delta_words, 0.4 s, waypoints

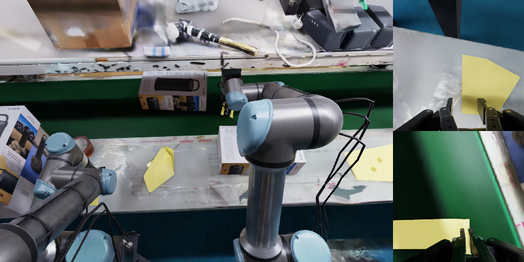R 154 937 731, 7 100 5, -26 6 -96, 9. L -418 938 377, 0 100 0, -97 0 -23, 44. Camera 972, 0 83 56, 100 0 0

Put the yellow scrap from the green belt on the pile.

R left 126 up 2 near 93 tipnear 1 cw 20 tipleft 3 close 9 L right 0 tipaway 0 open 1
